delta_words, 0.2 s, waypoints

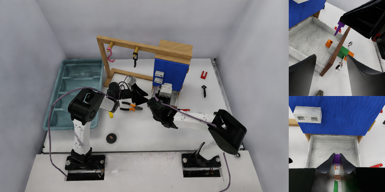R 127 787 497, 25 21 94, 97 -7 -24, 8. L 23 822 507, 99 -1 14, 12 -40 -91, 59. Camera 942, 1 85 53, 100 -1 0

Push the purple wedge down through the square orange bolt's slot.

R left 5 down 8 away 3 tipnear 3 ccw 1 close 8 L open 1
